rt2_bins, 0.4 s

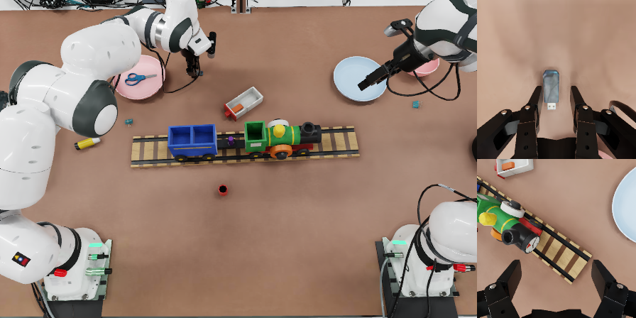R 444 -362 242, -1 45 -89, 52 -76 -39, 83. L 660 186 24, -2 1 -100, -100 6 2, 38. Camera -94 16 1035, 36 1 -93, -1 -100 -1

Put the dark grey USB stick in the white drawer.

0 128 128 128 128 128 128 13 128 128 122 128 128 128 143
